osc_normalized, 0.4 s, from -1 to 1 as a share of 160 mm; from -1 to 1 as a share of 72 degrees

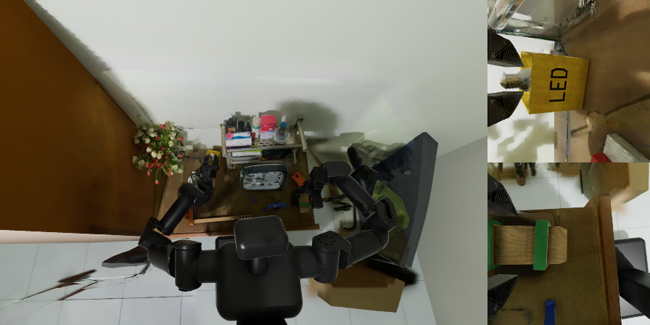R 289 -312 86, -18 3 -98, 10 100 1, 72. L 545 207 100, 82 -3 -57, 4 100 0, 31. Camera 72 40 1344, 33 -1 -94, -4 -100 0

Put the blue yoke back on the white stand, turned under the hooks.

[0.000, 0.000, 0.000, 0.000, 0.000, 0.000, -0.41, 0.001, 0.000, -0.003, -0.003, 0.004, 0.005, 0.14]
